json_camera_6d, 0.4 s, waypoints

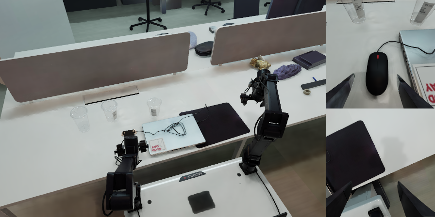R 486 -20 1256, 4 45 89, 99 9 -9, 86. L -169 195 1231, -16 -13 98, 98 -15 14, 78. Camera 1072, 0 -71 -71
{"right": {"position": [0.486, -0.020, 1.256], "rotation": [0.115, -0.888, 0.445, 0.993, 0.086, -0.085], "gripper": 0.086}, "left": {"position": [-0.169, 0.195, 1.231], "rotation": [-0.130, -0.980, -0.148, 0.979, -0.150, 0.139], "gripper": 0.078}}

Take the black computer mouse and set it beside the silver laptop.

{"right": {"position": [0.489, -0.030, 1.262], "rotation": [0.106, -0.906, 0.409, 0.993, 0.077, -0.088], "gripper": 0.088}, "left": {"position": [-0.174, 0.163, 1.165], "rotation": [-0.129, -0.974, -0.187, 0.976, -0.158, 0.153], "gripper": 0.087}}
